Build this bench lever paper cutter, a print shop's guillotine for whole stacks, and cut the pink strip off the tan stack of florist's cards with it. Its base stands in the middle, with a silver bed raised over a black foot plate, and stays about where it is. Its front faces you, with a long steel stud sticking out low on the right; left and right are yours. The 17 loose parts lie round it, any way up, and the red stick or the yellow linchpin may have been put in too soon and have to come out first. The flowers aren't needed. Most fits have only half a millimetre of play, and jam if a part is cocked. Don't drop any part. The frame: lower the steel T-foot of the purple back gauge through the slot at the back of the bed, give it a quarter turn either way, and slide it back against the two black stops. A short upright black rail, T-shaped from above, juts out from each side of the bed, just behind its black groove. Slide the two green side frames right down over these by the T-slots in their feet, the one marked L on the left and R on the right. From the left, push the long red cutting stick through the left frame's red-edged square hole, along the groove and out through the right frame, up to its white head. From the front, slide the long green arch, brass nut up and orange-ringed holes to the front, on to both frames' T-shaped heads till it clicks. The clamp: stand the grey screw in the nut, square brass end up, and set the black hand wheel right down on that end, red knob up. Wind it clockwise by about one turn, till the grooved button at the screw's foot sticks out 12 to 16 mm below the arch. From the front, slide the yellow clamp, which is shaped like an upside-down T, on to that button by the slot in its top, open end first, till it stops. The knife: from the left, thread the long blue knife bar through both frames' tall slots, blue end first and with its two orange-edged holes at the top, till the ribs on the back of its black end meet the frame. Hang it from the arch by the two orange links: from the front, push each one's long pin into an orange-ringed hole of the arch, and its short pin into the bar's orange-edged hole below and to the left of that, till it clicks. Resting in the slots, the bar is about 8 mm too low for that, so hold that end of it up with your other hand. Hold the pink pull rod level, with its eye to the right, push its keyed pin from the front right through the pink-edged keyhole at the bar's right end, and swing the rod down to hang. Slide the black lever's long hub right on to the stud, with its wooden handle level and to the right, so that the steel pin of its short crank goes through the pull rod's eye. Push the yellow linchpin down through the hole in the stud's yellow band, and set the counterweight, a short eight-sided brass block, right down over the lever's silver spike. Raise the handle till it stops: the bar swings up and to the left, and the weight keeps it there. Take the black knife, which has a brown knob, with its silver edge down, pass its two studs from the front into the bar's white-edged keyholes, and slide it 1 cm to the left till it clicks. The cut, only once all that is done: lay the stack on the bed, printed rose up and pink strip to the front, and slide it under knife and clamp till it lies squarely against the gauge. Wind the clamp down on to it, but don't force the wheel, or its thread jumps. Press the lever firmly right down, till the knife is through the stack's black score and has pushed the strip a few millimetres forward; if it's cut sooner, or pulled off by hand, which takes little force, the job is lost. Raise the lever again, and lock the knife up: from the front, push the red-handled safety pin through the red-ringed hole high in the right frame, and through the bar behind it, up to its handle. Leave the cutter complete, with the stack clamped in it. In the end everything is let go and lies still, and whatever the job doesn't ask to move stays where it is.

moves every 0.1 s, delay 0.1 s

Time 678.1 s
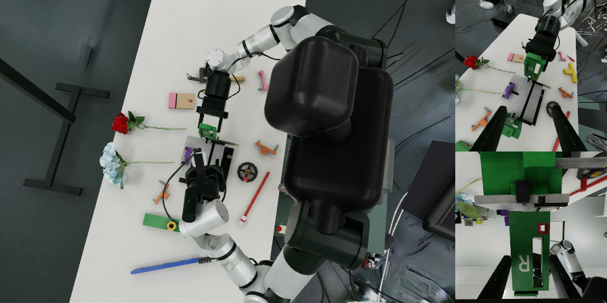C577 R484764328478527406597500477059e551713396 L482743293497569572599492513069e525721203

R500502500
R500502499
R500503499
R500503499
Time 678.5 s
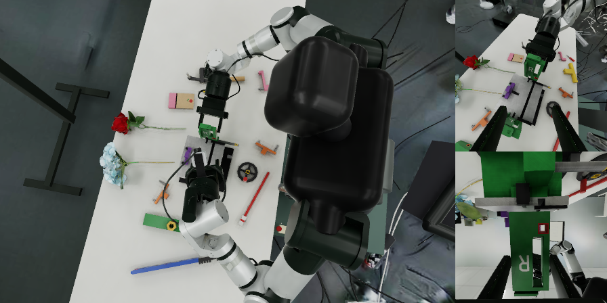C577 R484765328478527406597500477059e551713396 L482743293496569573599492513069e525721203

R500503499
R500503499
R500503499
R500503499
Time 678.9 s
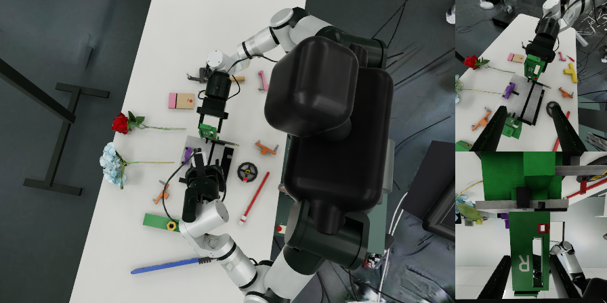C577 R484766329478527406597500477059e551714395 L482743293496569573599492513069e525721203

R500503499
R500503499
R500503498
R500503498
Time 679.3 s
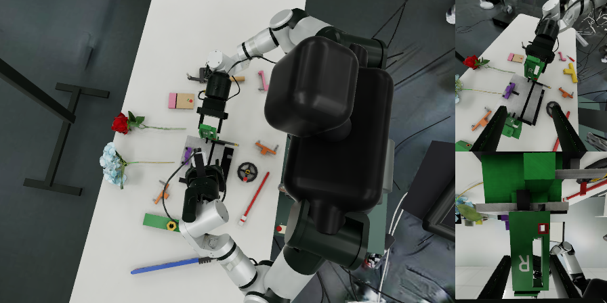C577 R484767329478527406597500477059e550714394 L482743293496569573599492513069e525721203

R500503499
R500503499
R500503499
R500503499
